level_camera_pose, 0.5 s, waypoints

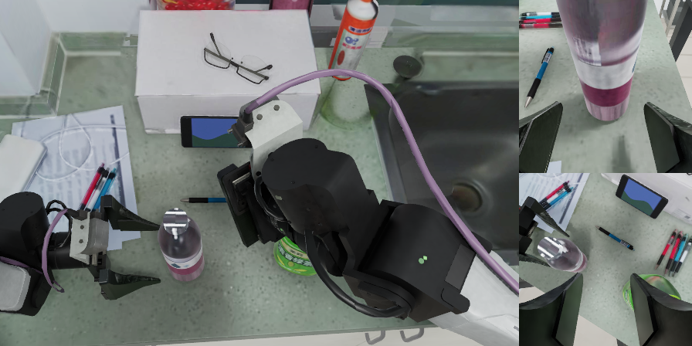R 26 509 246, -48 54 69, 82 -1 57, 50. L -126 731 236, 99 7 11, 10 3 -99, 87. Camera 805, 6 88 47, 100 -7 0
R507627311452554569582499557050 L469683309599507511510503401087

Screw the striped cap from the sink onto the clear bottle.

R514631311452560564580500560051 L468684308599508511511501401087
